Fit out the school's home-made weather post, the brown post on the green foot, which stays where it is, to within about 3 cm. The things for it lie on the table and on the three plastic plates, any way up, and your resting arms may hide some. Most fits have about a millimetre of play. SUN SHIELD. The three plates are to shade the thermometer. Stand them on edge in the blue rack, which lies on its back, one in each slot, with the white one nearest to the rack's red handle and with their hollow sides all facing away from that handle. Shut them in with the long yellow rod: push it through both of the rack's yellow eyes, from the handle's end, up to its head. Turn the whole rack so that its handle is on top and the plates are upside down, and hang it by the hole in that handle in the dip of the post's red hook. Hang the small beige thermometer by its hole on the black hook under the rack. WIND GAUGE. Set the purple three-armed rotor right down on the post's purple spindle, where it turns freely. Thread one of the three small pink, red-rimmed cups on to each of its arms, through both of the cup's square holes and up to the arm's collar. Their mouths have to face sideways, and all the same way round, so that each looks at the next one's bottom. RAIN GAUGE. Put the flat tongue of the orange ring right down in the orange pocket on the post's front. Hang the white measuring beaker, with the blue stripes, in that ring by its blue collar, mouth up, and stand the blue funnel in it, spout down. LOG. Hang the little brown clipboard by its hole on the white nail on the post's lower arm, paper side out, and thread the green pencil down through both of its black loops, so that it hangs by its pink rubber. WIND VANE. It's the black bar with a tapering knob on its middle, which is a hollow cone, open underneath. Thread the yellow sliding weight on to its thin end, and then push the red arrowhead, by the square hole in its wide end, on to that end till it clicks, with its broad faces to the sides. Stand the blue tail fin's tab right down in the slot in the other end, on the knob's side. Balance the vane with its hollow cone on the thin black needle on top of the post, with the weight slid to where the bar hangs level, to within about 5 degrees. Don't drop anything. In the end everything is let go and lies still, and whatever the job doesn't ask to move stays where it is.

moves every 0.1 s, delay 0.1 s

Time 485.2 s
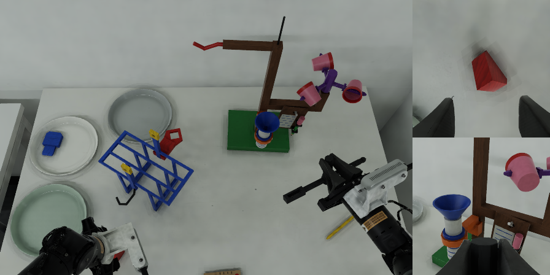C560 R562671334457511590590496544016 L445709297501598520534518408042

L499503501499524512500
L499504501498524512506
L499504500498524512505
L499505500497524512506
L499506499496523512500
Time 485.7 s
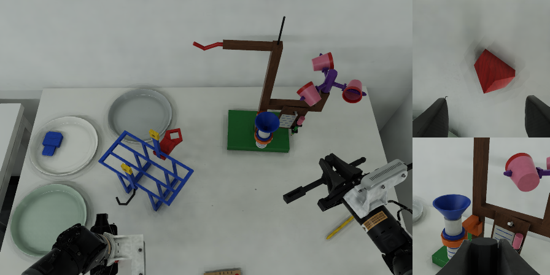C560 R562671334457511590590496544016 L446710298495598521502521402051

L499507499495523513500
L499507498495523513500
L499507497494523513500
L499508497494523513500
L499509496493521513500
